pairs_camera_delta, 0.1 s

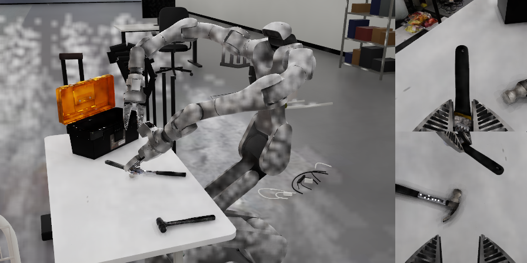R -290 -21 1939, -4 99 -15, -98 -6 -17, 47. L -273 143 1731, -67 53 52, 51 -19 84, 23. Base. Camera 824, 0 -94 -34

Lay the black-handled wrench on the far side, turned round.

R: position x=-12 y=-13 z=+22 rotation rx=-0.1 ry=+2.7 rz=+0.5 grip=+1 | L: position x=-11 y=+1 z=-1 rotation rx=+0.8 ry=-4.2 rz=-1.8 grip=-23 | base forward=+0 left=+0 turn_left=+0.0
